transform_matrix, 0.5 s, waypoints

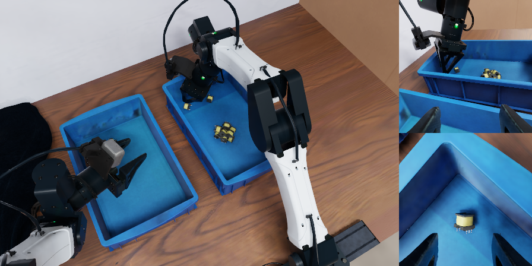R 535 -240 78, 29 28 -91, 67 -75 -2, 39. L 371 -25 189, 34 -93 -13, -94 -33 -11, 47. Camera -16 12 834, 47 -24 -85, -46 -89 0
right matrix: 0.687 0.666 0.290 0.535 0.603 -0.746 0.283 -0.240 0.405 -0.019 -0.914 0.078; gripper: 0.039
left matrix: -0.059 -0.938 0.342 0.371 -0.164 -0.329 -0.930 -0.025 0.985 -0.111 -0.135 0.189; gripper: 0.047

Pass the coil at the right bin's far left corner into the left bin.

right matrix: 0.675 0.678 0.291 0.538 0.616 -0.735 0.284 -0.235 0.406 -0.012 -0.914 0.074; gripper: 0.038
left matrix: -0.124 -0.969 0.213 0.379 -0.157 -0.193 -0.969 -0.050 0.980 -0.154 -0.128 0.189; gripper: 0.046
